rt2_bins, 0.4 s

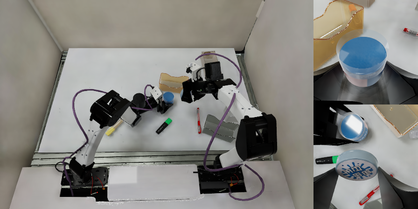R 343 -174 146, 45 55 -70, 60 -77 -22, 66. L 388 -90 35, 44 -90 -3, -90 -44 0, 64. Camera -179 -1 951, 51 -2 -86, -3 -100 1

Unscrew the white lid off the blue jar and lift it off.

0 128 129 127 159 88 146 177 128 128 129 129 127 128 182
